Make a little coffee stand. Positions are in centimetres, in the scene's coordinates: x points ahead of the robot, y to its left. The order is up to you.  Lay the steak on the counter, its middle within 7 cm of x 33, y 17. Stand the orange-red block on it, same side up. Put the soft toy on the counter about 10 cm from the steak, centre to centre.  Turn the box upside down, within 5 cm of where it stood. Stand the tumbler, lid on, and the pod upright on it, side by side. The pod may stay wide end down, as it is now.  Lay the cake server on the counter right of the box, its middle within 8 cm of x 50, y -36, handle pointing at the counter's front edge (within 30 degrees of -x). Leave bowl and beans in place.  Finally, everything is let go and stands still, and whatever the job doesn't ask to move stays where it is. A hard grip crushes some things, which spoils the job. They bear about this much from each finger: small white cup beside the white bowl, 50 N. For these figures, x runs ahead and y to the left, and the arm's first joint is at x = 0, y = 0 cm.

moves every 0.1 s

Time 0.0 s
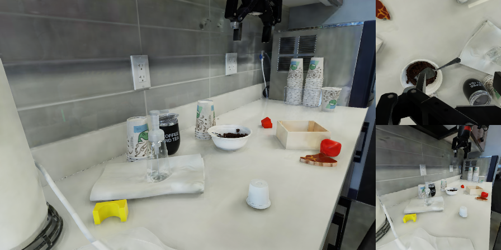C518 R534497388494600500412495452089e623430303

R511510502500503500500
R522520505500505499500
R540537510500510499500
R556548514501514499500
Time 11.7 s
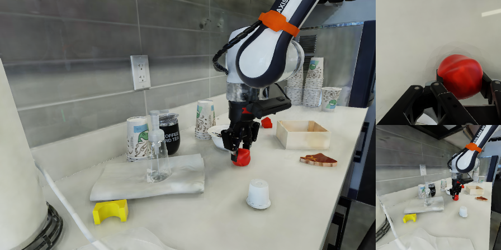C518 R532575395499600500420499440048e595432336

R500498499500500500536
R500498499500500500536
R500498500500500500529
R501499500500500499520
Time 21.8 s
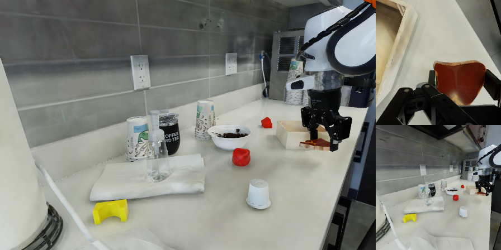C518 R590566393517598505527500404065e625430308

R465432486500485500490
R449427479500481500490
R439429474500479501490
R430448469500478500490
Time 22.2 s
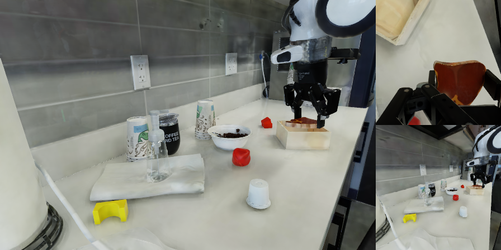C518 R573547390514599509545501411065e633432301

R425465467499478499490
R422489467498479498490
R420506469497479497490
R426531474497479497490
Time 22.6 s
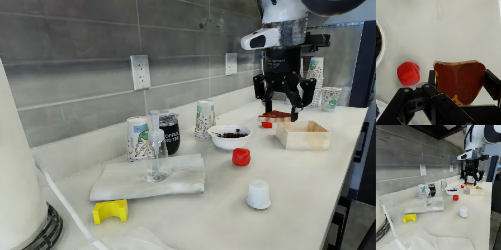C518 R550542380511599513564503423065e631431305

R429550479497478497490
R442569484497479497490
R452580488498480497490
R466577493498484497490
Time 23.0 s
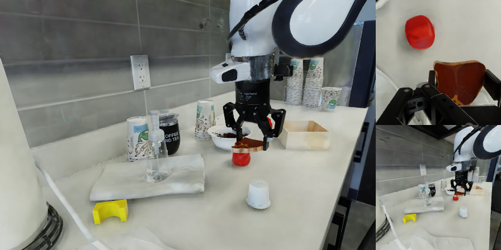C518 R534557374509599514578502437065e615428316

R476569497499487497490
R485552500500492498490
R490537502500496499490
R494524503
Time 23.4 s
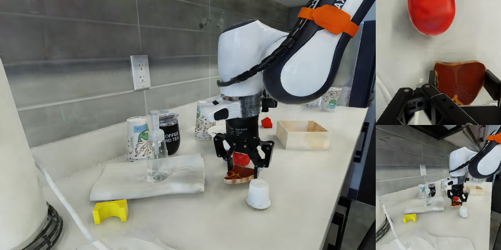C518 R528577373509599513585499447065e597430327

R497516504
R499508504
R500503504
R501501505
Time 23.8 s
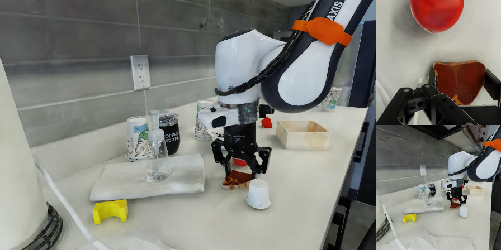C518 R527579373509599513585499447065e594431329

R502500504
R502500504
R502500504
R502500503
hold
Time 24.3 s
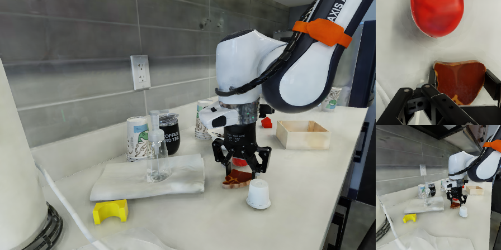C518 R527580374509599514584500446065e594431330

hold
hold
hold
hold
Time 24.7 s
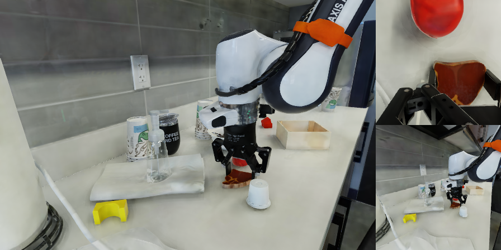C518 R527579374509599514584500446065e594431330

hold
hold
hold
R501500500500500500523
R501500500500500500523
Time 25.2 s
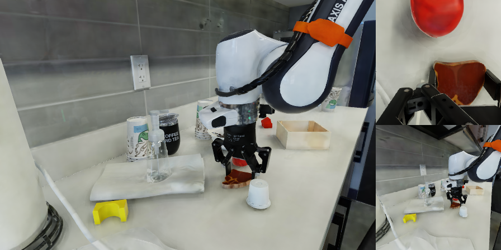C518 R527579374509599514584500446068e594431330

R501500500500500500523
R501500500500500500517
R501500500500500500508
hold
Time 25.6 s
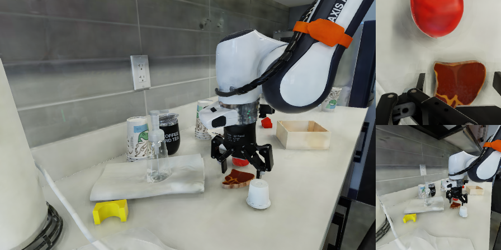C518 R527580374509599514584500446088e594431330

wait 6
R502487501500502501500
R504474502499503502500
R514453507498510506493
R525435510495516508493
R540425515493522512486
